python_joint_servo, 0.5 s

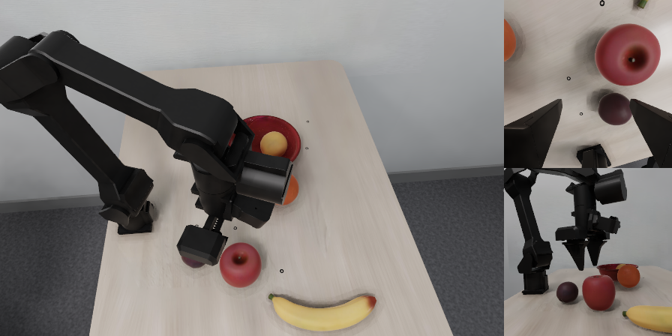R joints -22 73 53 -69 0 1, 179 -73 95, 1 1 -100, -40 -92 -1, 71. Camera 206 -353 633, 5 59 -80, 100 -9 0
arm.servo_j([-0.391, 1.269, 0.921, -1.213, -0.007, 0.020])
arm.gripper.move(0.071)

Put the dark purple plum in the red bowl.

arm.servo_j([-0.642, 1.108, 0.749, -1.202, -0.007, -0.013])
